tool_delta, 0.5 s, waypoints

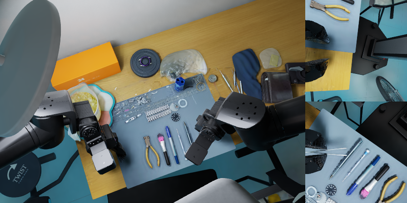R 171 909 145, 0 100 1, -83 0 56, 10. L -121 902 46, 20 89 -40, -90 1 -44, 32. Camera 960, 0 96 27, 100 0 0

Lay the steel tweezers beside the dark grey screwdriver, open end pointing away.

R515497500500501594490 L500500500500500500501
